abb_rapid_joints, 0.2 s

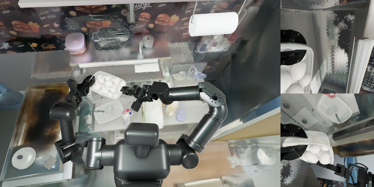R joints 46 -148 -55 -127 -26 14 5, 431 120 439, 38 75 -54, 18 51 84, 18. L joints -8 39 31 -126 54 62 -15, 539 346 439, 90 -37 -21, -36 -93 10, 15. Camera -89 23 1362, 47 -2 -88, -1 -100 2
T_ROB_R: MoveAbsJ [45.6,-147.8,-55.0,-127.1,-25.7,13.5,5.1], vmax, fine, tool0;
T_ROB_R: g_MoveTo 18.0;
T_ROB_L: MoveAbsJ [-7.8,38.5,30.6,-126.4,54.1,62.0,-14.7], vmax, fine, tool0;
T_ROB_L: g_MoveTo 14.5;

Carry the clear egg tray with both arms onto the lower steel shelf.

T_ROB_R: MoveAbsJ [47.4,-151.2,-56.8,-122.2,-26.2,12.7,5.0], vmax, fine, tool0;
T_ROB_R: g_MoveTo 0.0;
T_ROB_L: MoveAbsJ [-9.3,40.3,29.3,-122.3,52.7,59.7,-17.5], vmax, fine, tool0;
T_ROB_L: g_MoveTo 0.0;
